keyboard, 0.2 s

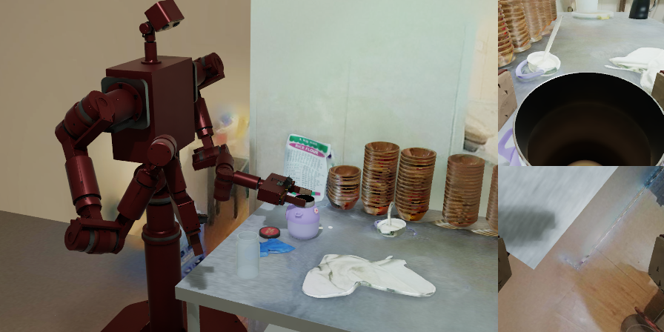R -145 734 1389, 25 97 -8, 28 -15 -95, 74. L 182 749 1748, 93 17 -32, -33 1 -94, 74. Camera 881, 0 34 94, 100 0 0

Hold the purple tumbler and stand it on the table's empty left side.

L> d2 w2 x1
